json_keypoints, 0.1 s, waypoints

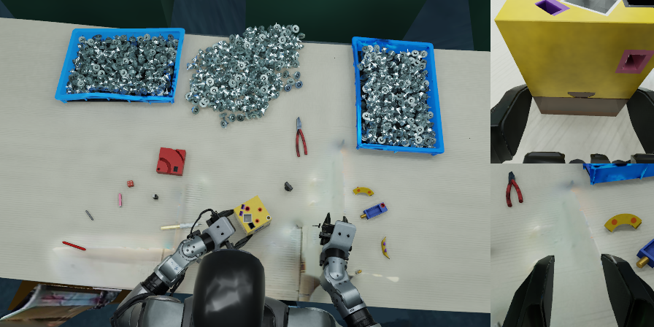R 261 -238 82, 90 -12 -42, -16 -98 -6, 35. L 236 6 35, 53 -74 -41, -81 -58 -1, 72. Camera 42 -8 1158, 31 1 -95, 7 -100 1
{"right": {"points": [153.5, -223.5, 132.3, 265.8, -210.8, 83.4, 256.9, -264.9, 79.9]}, "left": {"points": [172.5, 95.1, 83.6, 198.8, -20.7, 34.5, 274.0, 32.7, 35.2]}}

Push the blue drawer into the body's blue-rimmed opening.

{"right": {"points": [157.8, -211.3, 120.3, 268.0, -222.5, 66.7, 248.2, -272.9, 64.0]}, "left": {"points": [170.0, 94.5, 82.7, 212.9, -9.5, 33.7, 254.8, 20.4, 34.0]}}
